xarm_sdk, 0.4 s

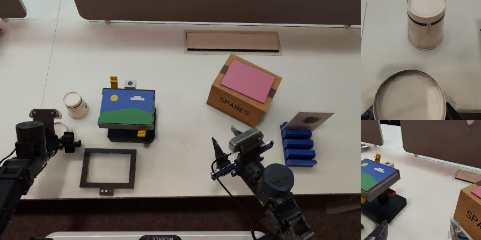R 275 -168 260, 86 46 -21, 47 -88 0, 57. L 346 299 99, 65 0 -76, -1 -100 -1, 59. Camera 8 -11 957, 41 -6 -91, -2 -100 6
right.set_servo_cartesian([275.2, -167.9, 259.8, -180.0, -77.6, 28.1])
right.set_gripper_position(554)
left.set_servo_cartesian([346.5, 299.2, 98.9, -179.4, -40.8, -1.0])
left.set_gripper_position(567)

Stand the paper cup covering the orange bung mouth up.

right.set_servo_cartesian([275.0, -167.9, 259.7, -179.6, -77.6, 27.8])
right.set_gripper_position(560)
left.set_servo_cartesian([306.8, 298.6, 110.7, -179.8, -40.2, -1.4])
left.set_gripper_position(546)
